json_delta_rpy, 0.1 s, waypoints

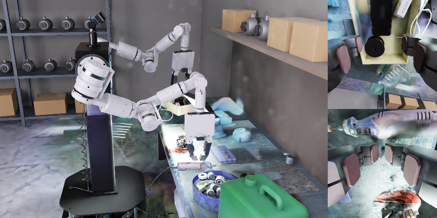R 542 -273 24, 0 -1 -100, -100 9 0, 24. L 565 422 236, -5 13 -99, -95 -32 0, 102. Camera 134 -1829 914, 13 93 -34, 99 -14 0

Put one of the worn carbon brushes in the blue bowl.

{"right": {"position": {"x": -0.8, "y": 0.0, "z": -3.8}, "rotation": {"roll": 0.3, "pitch": 0.2, "yaw": -0.3}, "grip": 0.21}, "left": {"position": {"x": 0.3, "y": 0.2, "z": 0.0}, "rotation": {"roll": 0.2, "pitch": 0.3, "yaw": -0.1}, "grip": 0.99}}
